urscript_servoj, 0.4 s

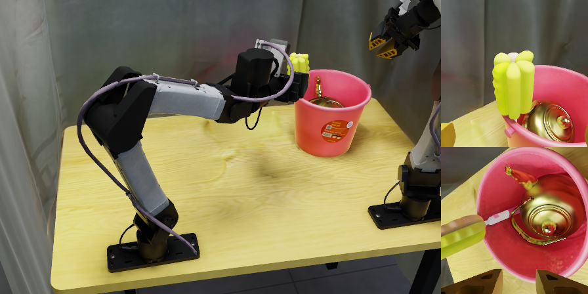R joints -16 80 96 -85 -33 18, 281 -294 301, 44 46 -77, -31 -73 -61, 19. L joints -64 75 49 17 -22 -8, 244 -43 279, 74 -65 -14, -65 -76 7, 81. Camera -731 306 852, 78 -16 -61, -20 -98 0
servoj([-0.2706, 1.3877, 1.6732, -1.4917, -0.5829, 0.3200]) # right
rq_move(203) # right
servoj([-1.1159, 1.3159, 0.8509, 0.3031, -0.3873, -0.1344]) # left
rq_move(34) # left

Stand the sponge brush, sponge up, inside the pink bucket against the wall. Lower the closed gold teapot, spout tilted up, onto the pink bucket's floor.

rq_move(201) # right
servoj([-1.1152, 1.2991, 0.8514, 0.2954, -0.3964, -0.1406]) # left
rq_move(31) # left
